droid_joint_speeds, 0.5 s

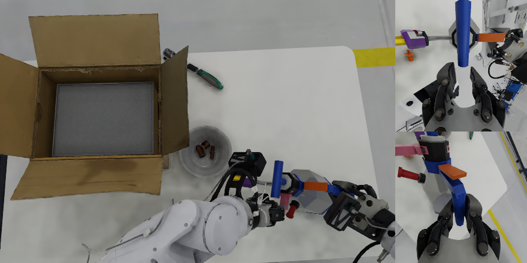R joints -81 1 58 -118 -54 5 -2, 357 -295 155, 65 45 -61, 74 -54 39, 17. L joints 34 -80 -33 -101 21 49 -58, 321 -151 188, 12 -66 -75, -16 -75 64, 31. Camera 302 16 970, 24 -2 -97, -6 -100 0

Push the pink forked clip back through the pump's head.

[0.06, 0.08, 0.08, 0.06, -0.10, -0.35, -0.09, 1.00, -0.12, 0.28, 0.03, -0.28, 0.18, -0.71, -0.17, 0.70]
